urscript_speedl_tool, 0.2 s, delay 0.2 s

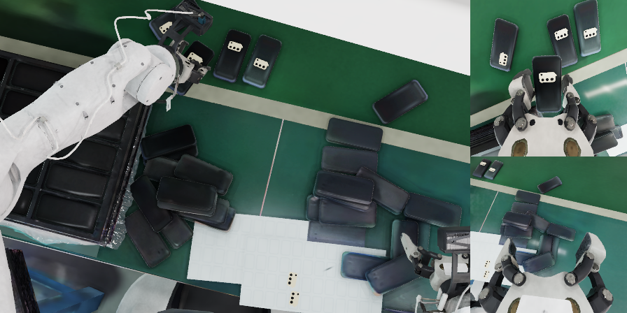R 368 985 31, -3 58 81, 100 0 4, 120. L -90 1081 390, 31 87 39, 80 -2 -60, 56. Camera 1148, 0 99 17, 100 0 0

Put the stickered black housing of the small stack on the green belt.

speedl(in_tool([0.000, 0.000, 0.000, 0.00, 0.00, 0.00]), a=5) # right
rq_move(0) # right
speedl(in_tool([0.011, -0.251, 0.044, 0.33, 0.08, -0.44]), a=5) # left
rq_move(160) # left
